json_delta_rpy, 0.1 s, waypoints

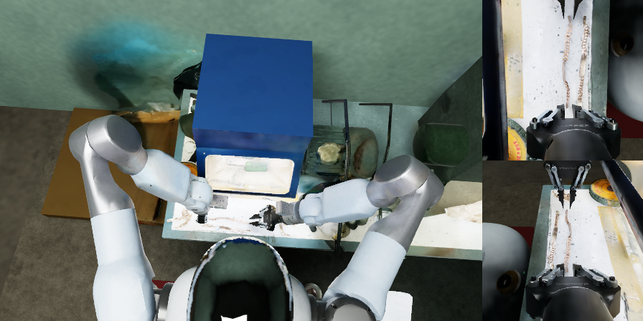R 317 -30 24, 0 65 -76, 100 0 0, 16. L 318 141 28, 1 0 -100, -100 1 -1, 16. Camera 17 8 1299, 39 1 -92, 7 -100 2

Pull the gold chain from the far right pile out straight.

{"right": {"position": {"x": -1.5, "y": 19.9, "z": 30.0}, "rotation": {"roll": 4.9, "pitch": 0.3, "yaw": 0.0}, "grip": 0.21}, "left": {"position": {"x": -0.7, "y": 10.0, "z": 20.0}, "rotation": {"roll": -0.2, "pitch": 0.0, "yaw": 0.1}, "grip": 0.16}}
